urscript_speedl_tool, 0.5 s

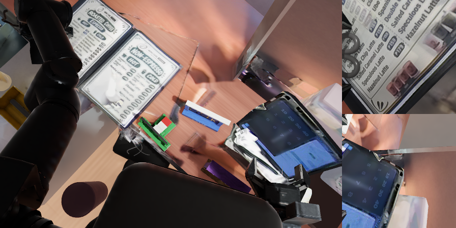R 268 639 17, 13 28 95, 99 0 -14, 107. L -410 830 476, 3 95 31, -100 3 2, 77. Camera 853, 0 98 20, 100 0 0

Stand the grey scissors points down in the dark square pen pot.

speedl(in_tool([0.000, 0.000, 0.000, 0.00, 0.00, 0.00]), a=5) # right
rq_move(0) # right
speedl(in_tool([0.000, 0.002, 0.004, -0.01, 0.00, 0.00]), a=5) # left
rq_move(76) # left
